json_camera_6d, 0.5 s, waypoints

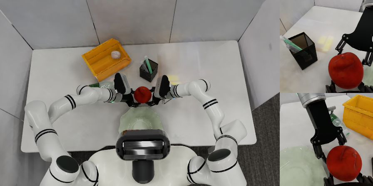R 50 20 1290, -59 14 80, 22 -92 32, 59. L -22 26 1290, 59 8 80, 33 88 -33, 58. Camera 1313, -1 -34 -94
{"right": {"position": [0.050, 0.020, 1.290], "rotation": [-0.777, -0.369, -0.510, 0.223, -0.919, 0.325], "gripper": 0.059}, "left": {"position": [-0.022, 0.026, 1.290], "rotation": [0.737, -0.462, -0.494, 0.332, 0.883, -0.330], "gripper": 0.058}}

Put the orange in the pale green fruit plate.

{"right": {"position": [0.047, 0.076, 1.264], "rotation": [-0.775, -0.370, -0.512, 0.223, -0.919, 0.326], "gripper": 0.059}, "left": {"position": [-0.027, 0.081, 1.263], "rotation": [0.740, -0.452, -0.498, 0.324, 0.889, -0.325], "gripper": 0.059}}
